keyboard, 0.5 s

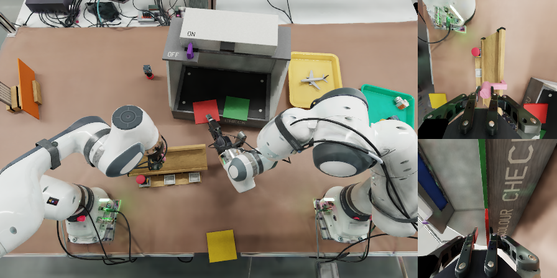R -13 943 443, -45 1 89, -1 100 -1, 31. L -188 834 238, 1 100 -1, -9 1 100, 26. Camera 1042, -1 94 35, 100 1 0

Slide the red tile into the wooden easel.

R> w1 L> x26
